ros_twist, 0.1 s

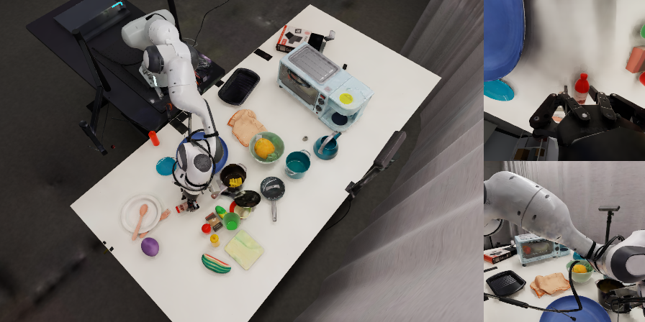R 643 -425 21, -14 -29 -95, 93 -36 -2, 55. Camera 1142 -617 1380, -30 34 -89, 74 67 0

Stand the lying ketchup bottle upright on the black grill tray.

twist: {linear: {x: 0.000, y: 0.000, z: 0.000}, angular: {x: 0.00, y: 0.00, z: 0.00}}
gripper: {position: 0.055}
